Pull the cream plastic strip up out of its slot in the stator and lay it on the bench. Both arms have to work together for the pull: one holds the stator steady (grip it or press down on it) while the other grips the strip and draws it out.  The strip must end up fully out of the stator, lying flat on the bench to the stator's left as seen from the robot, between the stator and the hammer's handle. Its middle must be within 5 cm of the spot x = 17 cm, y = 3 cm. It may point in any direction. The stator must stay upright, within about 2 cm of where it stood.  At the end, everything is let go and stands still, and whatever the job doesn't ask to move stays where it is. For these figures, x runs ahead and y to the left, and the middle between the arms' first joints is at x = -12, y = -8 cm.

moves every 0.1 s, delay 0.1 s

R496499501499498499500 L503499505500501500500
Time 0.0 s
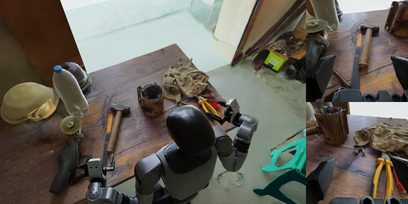C554 R568708392429528564568503574082e583717329 L446711335495528596600500505082e486720285

R492499502497496497500 L507498510500502500500
R491499502497495496500 L509497512
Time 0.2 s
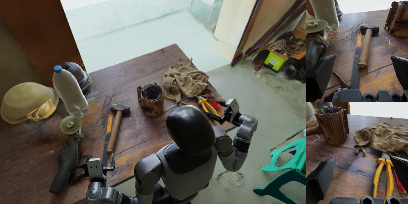C554 R568708393428529563567503575082e584716330 L446711336495528596600500505082e486720285

R489499502496494496460e517488502 L509497512500503500460e500495493
R488498503496494496460e519485503 L510497513500503500460e500494491
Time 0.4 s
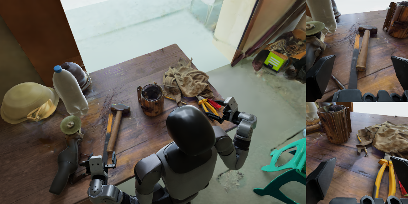C554 R566708393427532560564503576075e586715331 L447710338496528596600500504075e485720285

R484497502495492496460 L512497514501505500460
R484498503496493496472 L512495516502505500460
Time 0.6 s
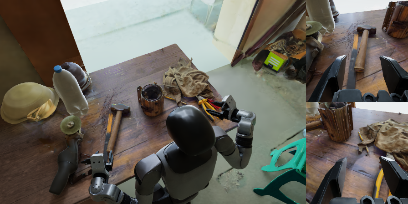C554 R564707394426536556561503579042e589712331 L449710340498529596600500503042e485719284

R487499502496494496484 L509496512501504500465
R489499501497495496495 L509497512500503500482
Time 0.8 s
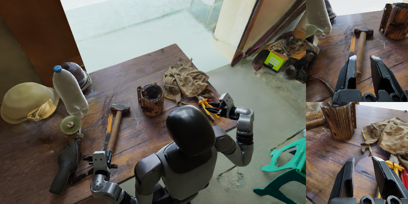C554 R562707394425540552558503581024e591711334 L451709342500528596600499500009e485719284

R489498502497495496500 L510497512500503500500
R488498502497494496500e511488512 L511496514500504500500e495498500
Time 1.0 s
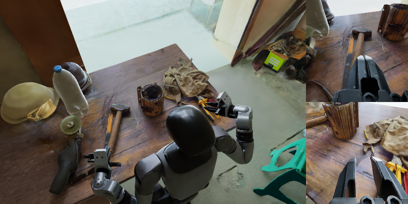C554 R560707394424543549556504583021e593709336 L452709344501528596600499499000e484720285

R488498502496494496500e511487514 L511496514500504500500e494498500
R488498502496495496500 L512497515501504500500
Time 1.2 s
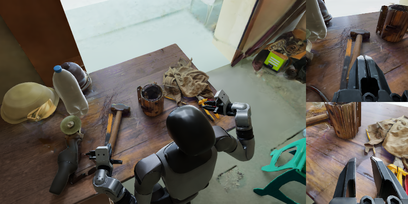C554 R557707395424546545552503585021e594707339 L454708347503528596600499497000e483720285

R491499503496497497500 L510498512501503500500
R491499502497497496500 L510497512500503500500
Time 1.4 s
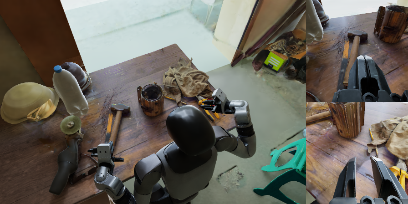C554 R555706395423549542550504587021e596705341 L455708349505527596600499495000e482720286

R490498502497496495500 L510497513500504500500
R488498503497495494500 L511497514500504500500
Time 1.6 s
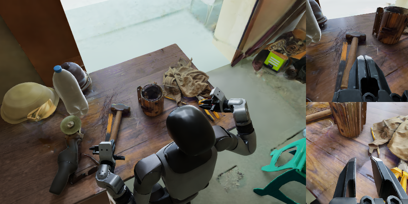C554 R554706395424552539548505588021e596704344 L457707351506527596600499493000e481720287

R488498503497495494500 L511498514500504500500
R489499503496496495500 L511497514500504500500e491498503
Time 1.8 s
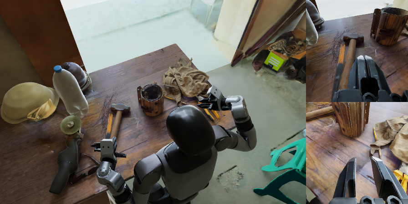C554 R551706396425555535545504589021e597702348 L458707354508527596600499491000e480720288

R491499503497497496500 L510498512500503500500e492497500
R491499504497498495500 L511497512500504500500
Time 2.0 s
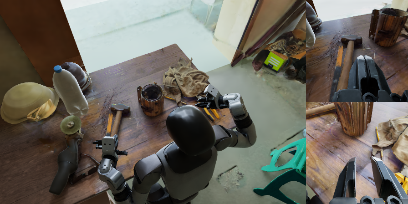C554 R549706396425558532542504591021e597700351 L460707356510527596599500490000e478720289

R490498504497498495500e501483517 L511497513501504500500
R489498504497497494500e500481519 L511497514501504500500
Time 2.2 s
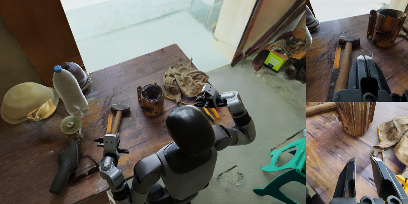C554 R547705397427561530541504591021e597698354 L462706358512527596599500488000e477720290

R487498503496497495500 L511498513500503499500
R487497504497497495500 L511497513500503500500
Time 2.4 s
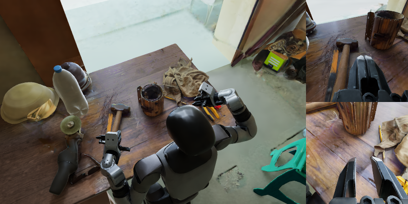C554 R545705397429565527538504592021e597695358 L463706361514526596599500486000e476720292

R490499504497498495500 L510498511499503500500e490497505
R491499504496498494500 L509499512499503500500e490496504
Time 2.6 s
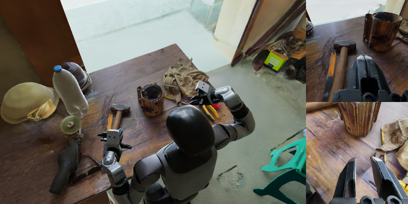C554 R543705398430567525536504593021e595693362 L465705363515526595599500485000e474720294

R490498505497499493500e494481518 L511498513500504499500
R489498505497499493500e492479519 L511497514501504499500
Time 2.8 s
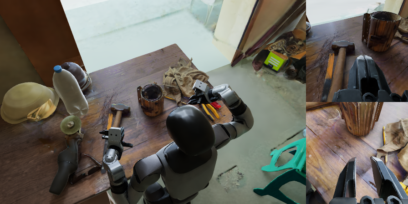C554 R541704399432570522535503594021e594691365 L466705365517527595599500483000e473719295

R487499503496498493500 L511497514500504500500
R486498504496498494500 L510498514500504500500
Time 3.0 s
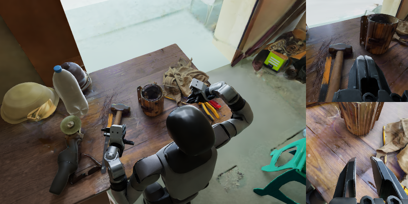C554 R538704399435574521534503594021e593687368 L468704367519526595598500481000e471720297

R490499504497499494500 L509499511500503500500e491496506
R490499503496500494500 L508499511500503499500e491495504
